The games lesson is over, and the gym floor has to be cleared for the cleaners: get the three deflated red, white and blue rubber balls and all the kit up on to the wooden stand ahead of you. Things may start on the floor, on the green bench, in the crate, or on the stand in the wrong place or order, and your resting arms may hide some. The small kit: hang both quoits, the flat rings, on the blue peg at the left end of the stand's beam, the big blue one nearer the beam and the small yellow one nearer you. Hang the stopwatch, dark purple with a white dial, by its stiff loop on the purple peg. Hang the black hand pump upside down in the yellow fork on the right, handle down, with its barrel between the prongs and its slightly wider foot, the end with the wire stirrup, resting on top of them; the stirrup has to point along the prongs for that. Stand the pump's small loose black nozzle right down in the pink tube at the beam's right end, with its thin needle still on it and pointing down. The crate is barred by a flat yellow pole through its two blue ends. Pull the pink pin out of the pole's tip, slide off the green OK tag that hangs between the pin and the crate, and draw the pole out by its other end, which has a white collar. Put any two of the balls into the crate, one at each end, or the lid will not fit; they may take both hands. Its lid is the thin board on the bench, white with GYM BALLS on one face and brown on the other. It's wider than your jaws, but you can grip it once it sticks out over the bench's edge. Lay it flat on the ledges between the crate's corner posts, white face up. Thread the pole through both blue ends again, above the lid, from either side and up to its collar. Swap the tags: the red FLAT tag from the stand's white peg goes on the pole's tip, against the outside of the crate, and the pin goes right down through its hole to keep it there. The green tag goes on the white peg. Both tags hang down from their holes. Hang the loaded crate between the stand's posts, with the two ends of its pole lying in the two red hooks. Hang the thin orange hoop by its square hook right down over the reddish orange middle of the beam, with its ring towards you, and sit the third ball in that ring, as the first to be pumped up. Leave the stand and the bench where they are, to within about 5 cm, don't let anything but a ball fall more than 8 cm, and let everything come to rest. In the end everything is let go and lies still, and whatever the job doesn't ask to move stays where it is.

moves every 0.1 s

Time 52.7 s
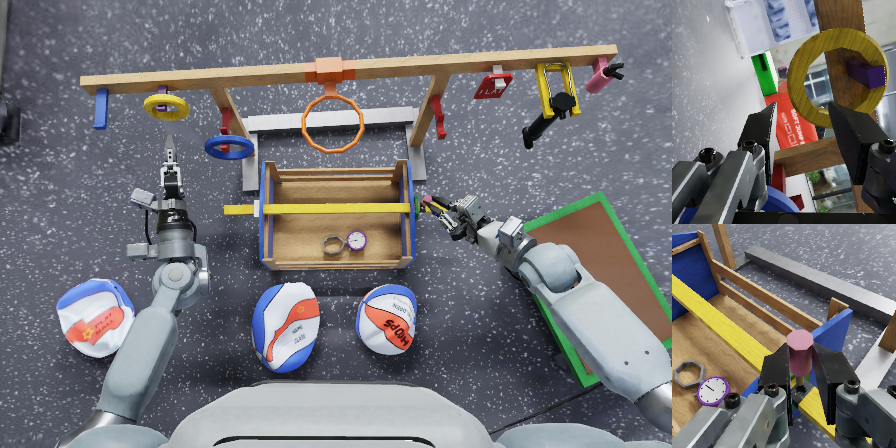C577 R545748322437550559569500572015e623667203 L408722345488496599526403499034e398695186

R500496501
R500498501
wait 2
R506499496501496495490 L504508497499502502506
R511499491502493490490 L509516493498505504506
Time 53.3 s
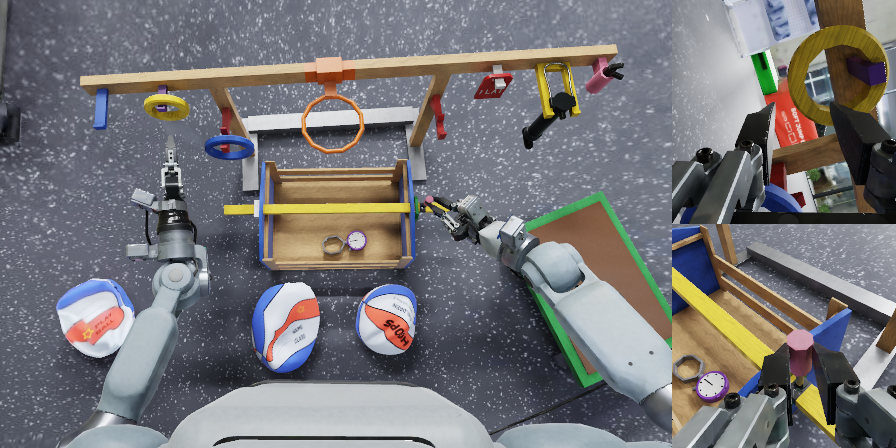C577 R547748321438553558566496575015e625664204 L410723344489496599527404499037e398695186

R514498488503490487490 L513525489496507506500
R513499485503489486490 L515528488495507507500
R514499485503488485490 L516529488495507507500
R513498485502488485490 L516529487495508506500
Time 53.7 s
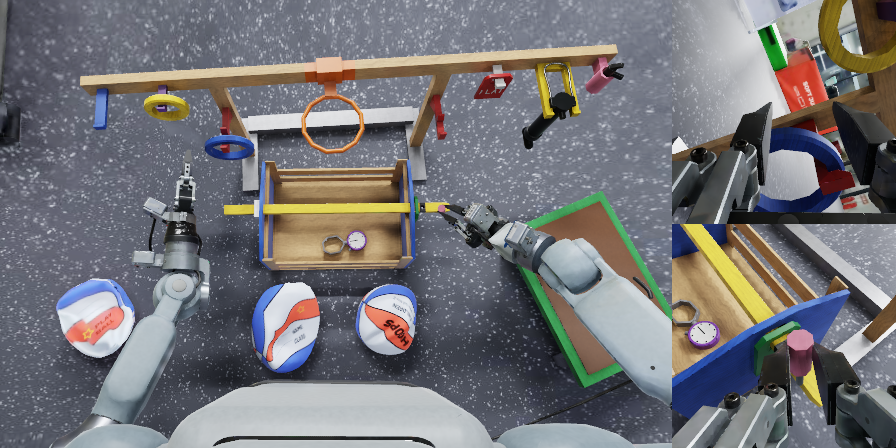C577 R554747316442563551551480584015e629654205 L416733340500502600536407501039e395693185

R513498486502489486490 L516529487495508506500
R513498486503489486490 L515528487495508507500
R513500485503488486490 L516528488495508507500
R513500485502488485490 L516529489495507507500e501500500
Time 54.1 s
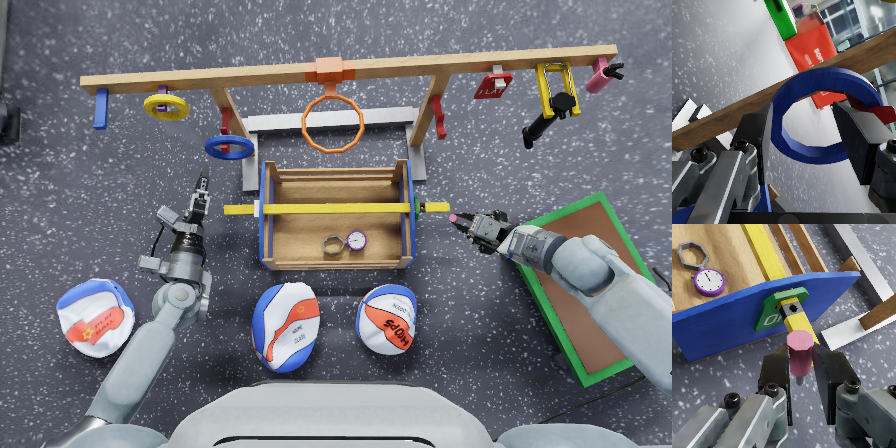C577 R560747310449573545531467589015e632645206 L423743335511509599545411503039e392691186

R512501486502488485490 L515526501496506506500e506506507
R510502488502488486490 L513521512497504504500
R509504489502489486490 L508512520499502502500
R509505490502489486490 L506507521
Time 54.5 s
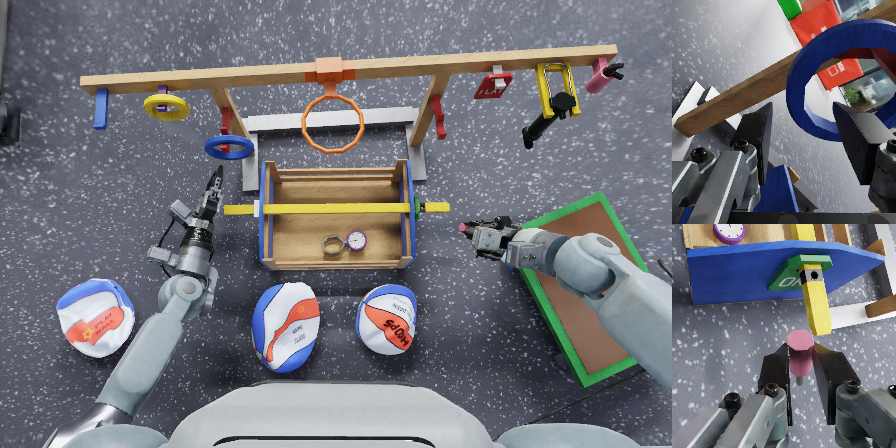C577 R565749306458582540507459591016e633640207 L427750340515512598549413503039e394694190

R507506490502488486490 L502504513
R507507491502489486490 L500502504
R507507492502489486490 L500503499
R506507492502488486490 L501502499
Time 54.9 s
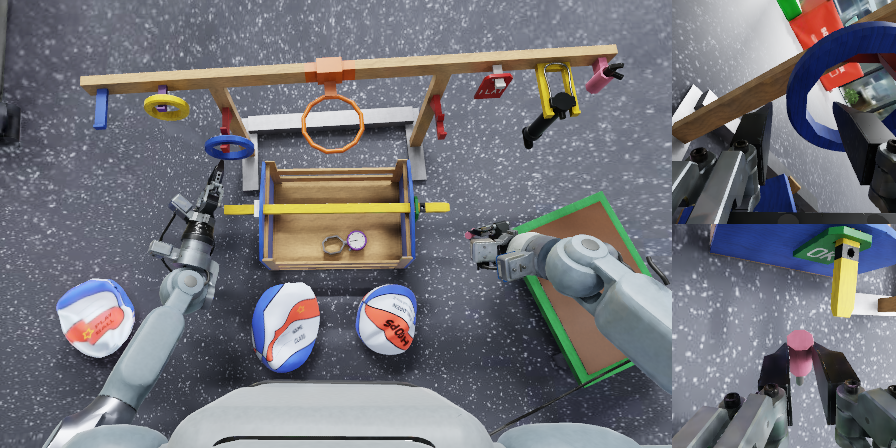C577 R569752302471588537482457588016e634640208 L427750342515512598550413503039e395695192

R506507492502488486490 L501502499
R505507491502489486490 L501502500
R506508491502489486490
R505508491501489486490
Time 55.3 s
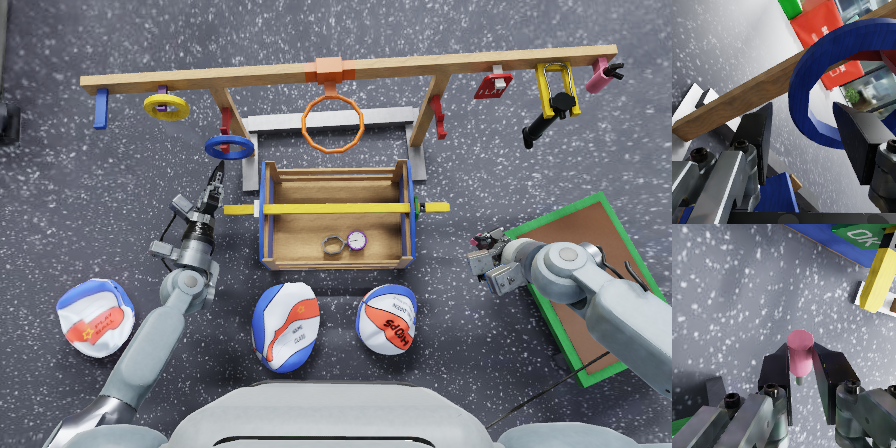C577 R573755299485592537459460582015e633642208 L427751342515513598550413503039e395695192

R505511494501489486490
R503513497502489486490
R503520502501489486490
R502526507501489486490
